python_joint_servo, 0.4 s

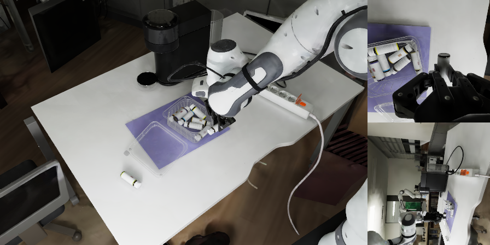R joints -5 19 11 -130 -11 148 -82, 529 56 108, -1 -5 -100, -99 -11 1, 22. Camera -30 518 959, 56 -32 -76, -50 -87 0
arm.servo_j([-0.089, 0.330, 0.200, -2.271, -0.197, 2.587, -1.429])
arm.gripper.move(0.022)

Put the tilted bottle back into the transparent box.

arm.servo_j([0.097, 0.529, 0.130, -1.917, -0.419, 2.319, -1.250])
arm.gripper.move(0.000)
